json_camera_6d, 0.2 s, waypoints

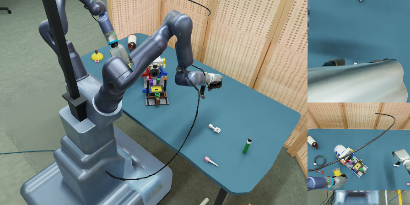R 257 -46 1204, -16 64 75, 56 -57 61, 57, tips -13 83 130, -27 130 150, -30 77 98, -43 78 81, -58 81 72. L -177 -215 1343, -9 15 99, 34 94 -11, 5, tips -4 94 108, 15 103 143, 17 78 90, 32 83 76, 51 85 69. Camera 994, 1 -72 -69
{"right": {"position": [0.257, -0.046, 1.204], "rotation": [-0.815, -0.515, 0.265, 0.556, -0.569, 0.606], "gripper": 0.057, "thumb": [-0.013, 0.083, 0.130], "index": [-0.027, 0.130, 0.150], "middle": [-0.030, 0.077, 0.098], "ring": [-0.043, 0.078, 0.081], "little": [-0.058, 0.081, 0.072]}, "left": {"position": [-0.177, -0.215, 1.343], "rotation": [0.938, -0.321, 0.131, 0.336, 0.935, -0.112], "gripper": 0.005, "thumb": [-0.004, 0.094, 0.108], "index": [0.015, 0.103, 0.143], "middle": [0.017, 0.078, 0.090], "ring": [0.032, 0.083, 0.076], "little": [0.051, 0.085, 0.069]}}

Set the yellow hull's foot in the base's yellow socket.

{"right": {"position": [0.257, -0.047, 1.204], "rotation": [-0.816, -0.514, 0.264, 0.555, -0.570, 0.606], "gripper": 0.060, "thumb": [-0.013, 0.084, 0.129], "index": [-0.027, 0.130, 0.150], "middle": [-0.030, 0.077, 0.098], "ring": [-0.043, 0.078, 0.081], "little": [-0.058, 0.081, 0.072]}, "left": {"position": [-0.156, -0.216, 1.332], "rotation": [0.905, -0.403, 0.135, 0.420, 0.898, -0.133], "gripper": 0.000, "thumb": [-0.004, 0.094, 0.108], "index": [0.015, 0.104, 0.143], "middle": [0.017, 0.078, 0.090], "ring": [0.032, 0.083, 0.076], "little": [0.051, 0.085, 0.069]}}
